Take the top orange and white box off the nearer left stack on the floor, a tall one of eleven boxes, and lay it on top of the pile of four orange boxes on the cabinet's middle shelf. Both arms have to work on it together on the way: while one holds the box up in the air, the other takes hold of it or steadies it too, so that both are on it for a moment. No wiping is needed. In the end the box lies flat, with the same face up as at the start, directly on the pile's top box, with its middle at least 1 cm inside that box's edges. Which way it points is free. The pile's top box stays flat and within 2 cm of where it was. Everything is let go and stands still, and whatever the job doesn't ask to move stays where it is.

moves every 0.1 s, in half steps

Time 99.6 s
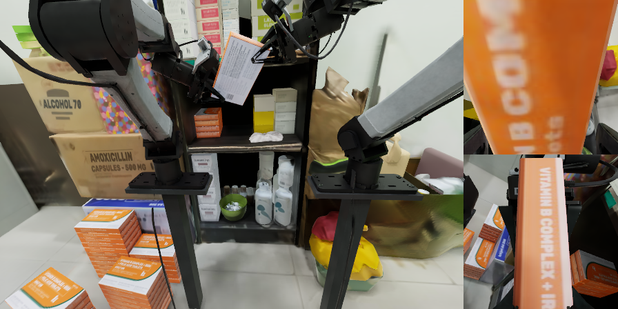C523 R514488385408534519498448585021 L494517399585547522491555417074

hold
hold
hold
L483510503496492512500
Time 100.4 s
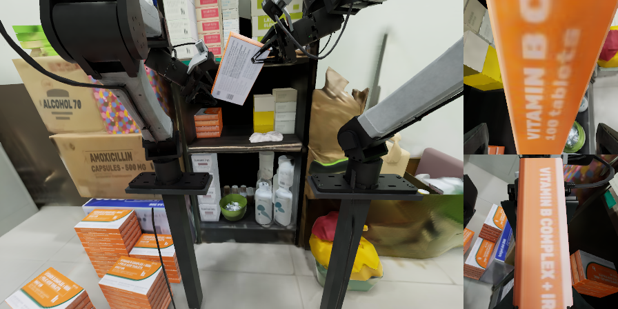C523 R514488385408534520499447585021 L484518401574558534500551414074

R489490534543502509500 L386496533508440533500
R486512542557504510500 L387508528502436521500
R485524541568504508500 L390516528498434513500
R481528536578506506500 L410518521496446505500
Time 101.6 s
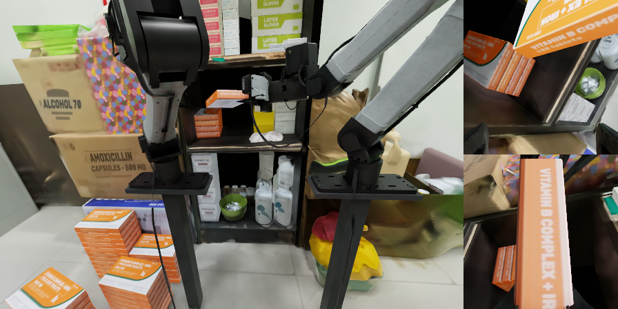C523 R502516398413513547498402522021 L461521405545563563537552423074

R475482571562534501500 L493502502
R469498586551536498500 L496502502
R462506599542538497500
R449502619534538498500
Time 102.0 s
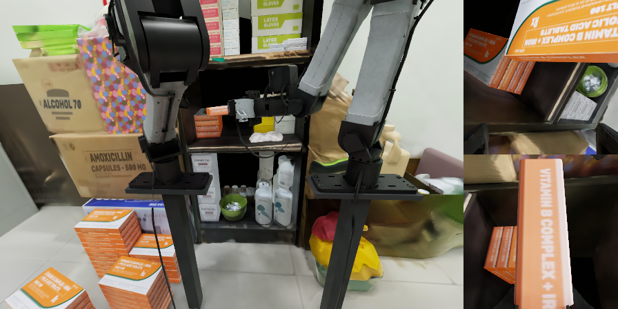C523 R496527409420515558491401512021 L460521405544563564537552423074

R440490635530538503500
R437480642525534506500
R438482644517530507500
R451484630512524507500
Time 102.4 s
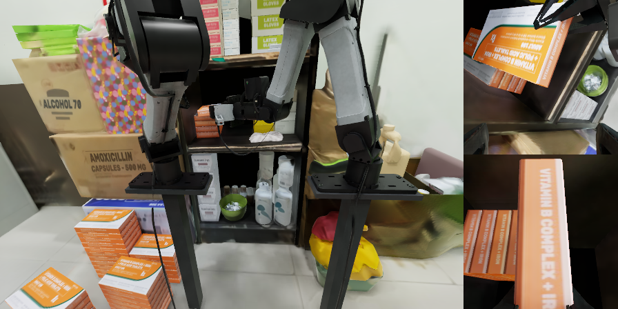C523 R483529430428509569493400505021 L460521405544563564537552423074

R460490617508520506500
R478502593503516502500
R492512578500514500500
R501512548498510499500
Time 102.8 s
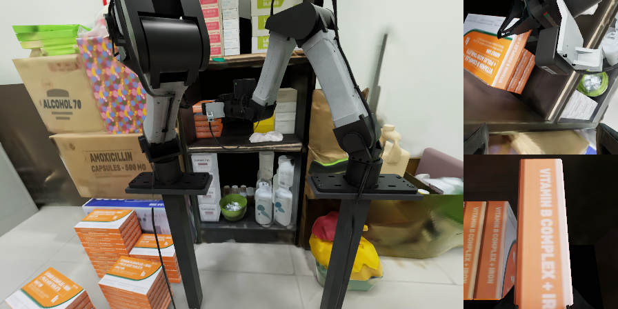C523 R478529444432505573495400503021 L460521405544563564537552423074

R503506530500506500500
R504502515
R500500513
R502500514
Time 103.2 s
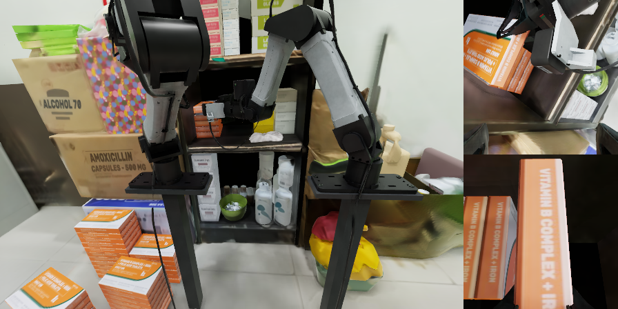C523 R478529445433506574495400503021 L460521405543563564537552423074

R500500513
R502498511
R504496508
R504496505
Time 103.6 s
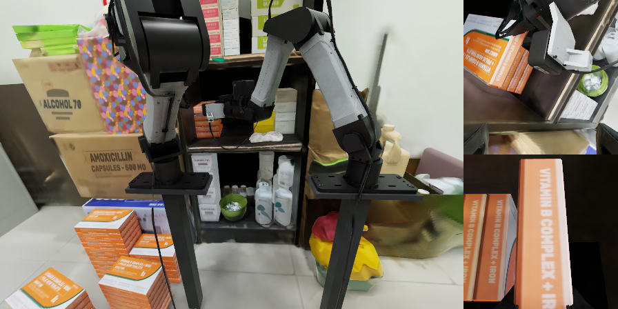C523 R478530446433506574495400503021 L460521405543563564537552423074

R502496504
hold
hold
hold
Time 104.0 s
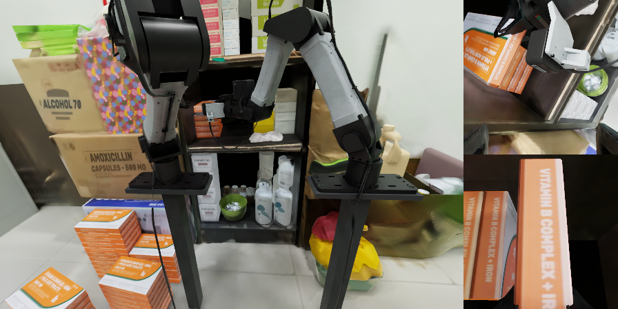C523 R478529447434505575495400503021 L460521405543563564537552423074

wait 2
R498508506
R496516512
R495524516
R496524515
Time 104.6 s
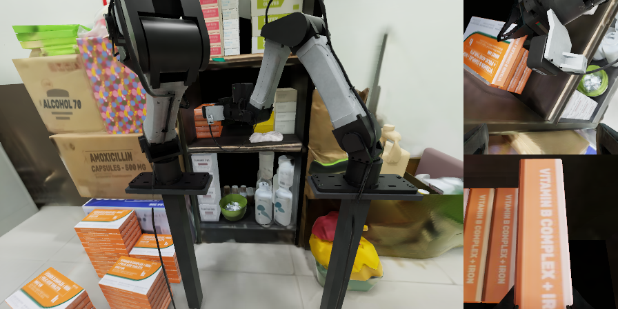C523 R478533449435507575494400504021 L460521405543563564537552423074

R496516509
R496510505
R496510499
R497512498
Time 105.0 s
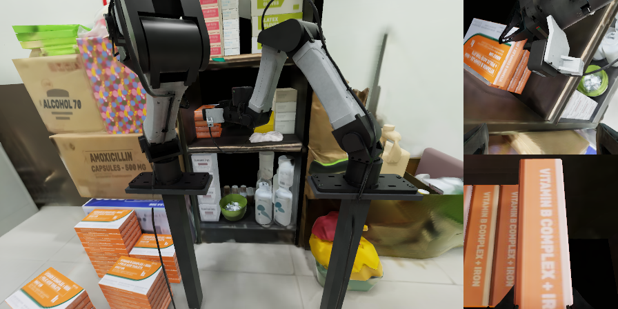C523 R478535450435505576495400503021 L460521405543563564537552423074

R498510496
R498508496
R498508496
R498508496
R498506496
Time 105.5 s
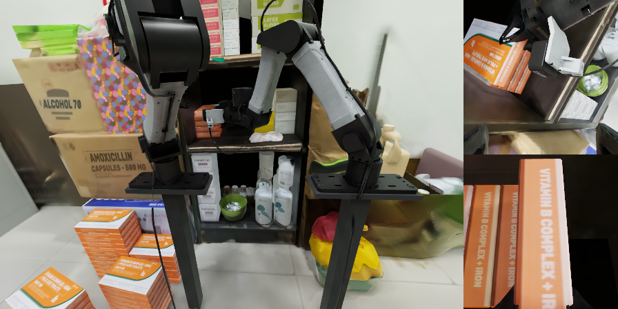C523 R478535450435504576496400502021 L460521405543563564537552423074

R498506496
R500506497
R500506497
R500506497
R500506497
R500506497
R500506497
R500506497
R500506497
R500504497
R500504497
R500504497
R500504497
R500504497
R500504497
R498504499
hold
R500504500
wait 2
R500504500498500499540
R500504500498500499540
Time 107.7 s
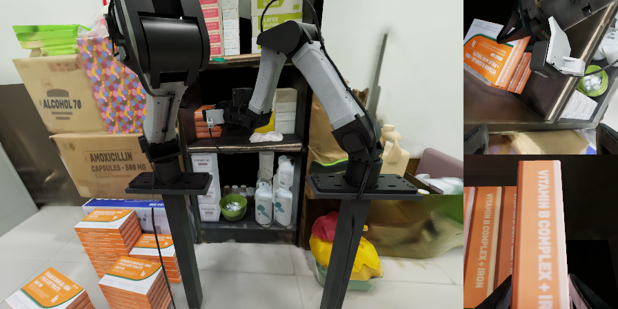C523 R478535450434504575496400502049 L460521405544563564537552423074

R500504500498500499540
R502502501498502499525
R502502501498502499516
hold
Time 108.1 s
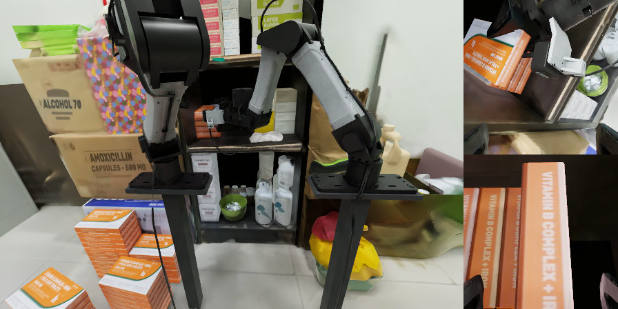C523 R478536450434505575495400503084 L460521405544563564537552423074

hold
R502496501
R502496501
R502496501
R502494501
R509486492
R516478482
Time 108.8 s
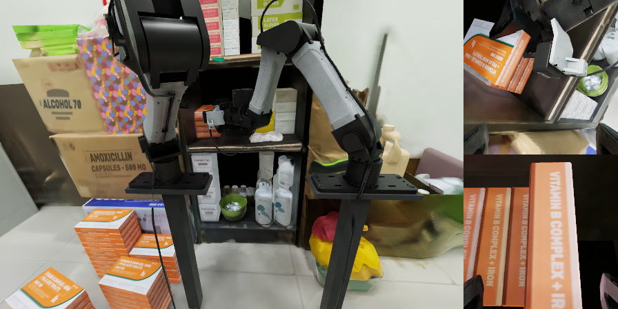C523 R478538449434508575494400505084 L460521405544563564537552423074

R532472464
R541454451506500505500
R550446442508500506500
R554442438510500507500
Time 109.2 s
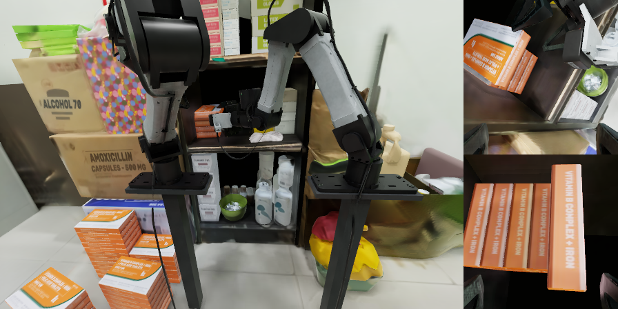C523 R486540440434514574490401509084 L460521405544563564537552423074

R545444449510500507500
R534446461510500507500
R517450483511500508500
R509458494510500507500
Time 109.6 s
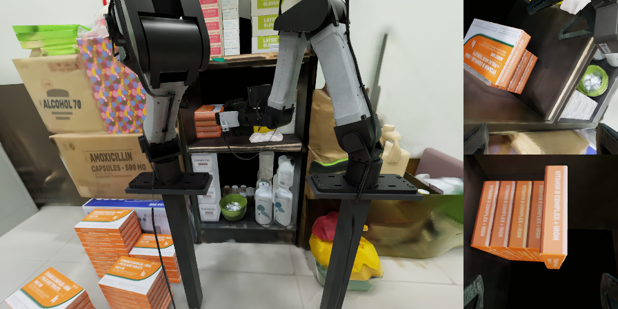C523 R491537433434514574490401510084 L460521405544563564537552423074

R502462501510500507500
R502462501510500507500
R502462501510500507500
R502462501510500507500
R500466503510500507500
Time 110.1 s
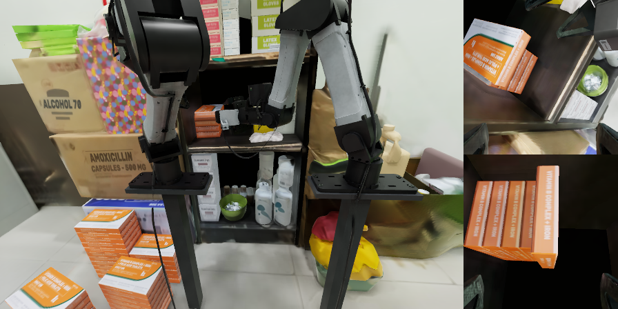C523 R491535433434511574491401508084 L460521405544563564537552423074

R502478504506500505500
R502490504
hold
hold
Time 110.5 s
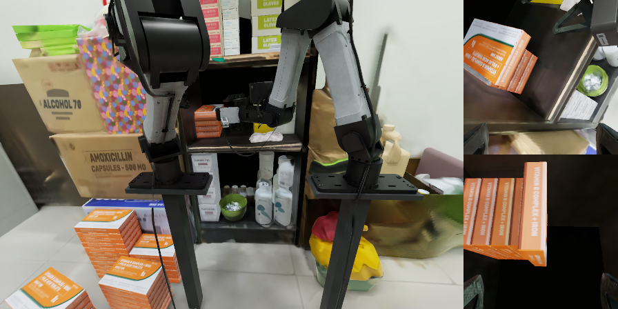C523 R492533434435509575493400506084 L460521405544563564537552423074

hold
hold
hold
hold
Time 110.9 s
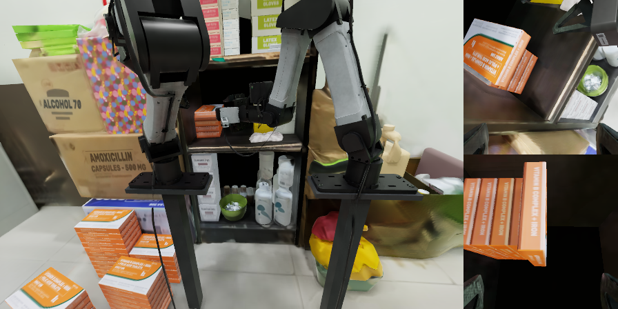C523 R492533434435509575493400506084 L460521405544563564537552423074

hold
hold
hold
hold
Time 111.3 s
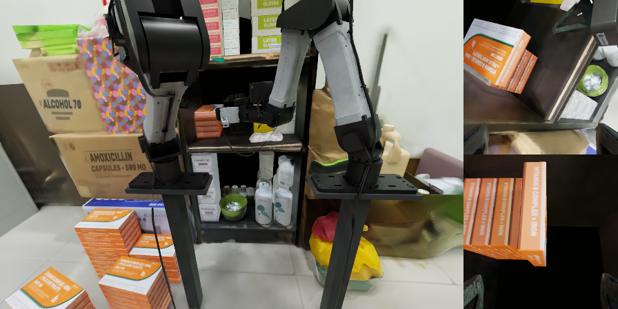C523 R492533434435509575493400506084 L460521405544563564537552423074

hold
hold
hold
hold
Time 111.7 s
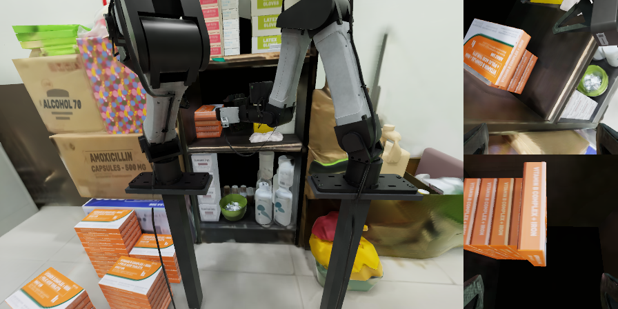C523 R492533434435509575493400506084 L460521405544563564537552423074

done
